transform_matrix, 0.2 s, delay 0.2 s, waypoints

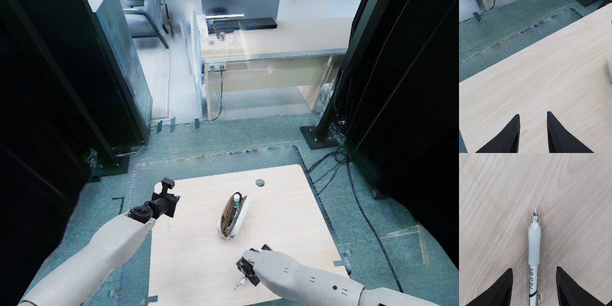R 353 -32 31, 7 -7 -99, -73 -68 0, 39. L 594 278 194, 70 -30 -65, -40 -92 0, 24. Base. Camera 159 61 1036, 62 0 -78, 0 -100 1
right matrix: 0.678 -0.732 0.070 0.353 -0.728 -0.682 -0.073 -0.032 0.101 -0.001 -0.995 0.031; gripper: 0.039
left matrix: 0.595 -0.403 0.696 0.594 -0.263 -0.915 -0.304 0.278 0.760 -0.002 -0.650 0.194; gripper: 0.024
base: 0.000 0.000 0.000

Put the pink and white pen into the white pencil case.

right matrix: 0.675 -0.734 0.072 0.352 -0.730 -0.679 -0.078 -0.031 0.106 0.000 -0.994 0.024
left matrix: 0.594 -0.400 0.698 0.595 -0.266 -0.917 -0.298 0.279 0.759 -0.008 -0.651 0.194
